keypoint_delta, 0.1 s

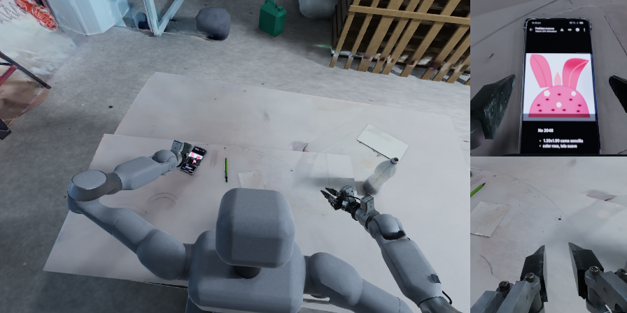R 412 1072 527, -42 53 74, 87 -1 50, 24. L -197 1207 782, 27 77 58, 91 0 -42, 86. Camera 1245, 2 84 55, 100 -2 0

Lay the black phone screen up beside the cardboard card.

R500502499504500502496501497 L497501500504500499496500502
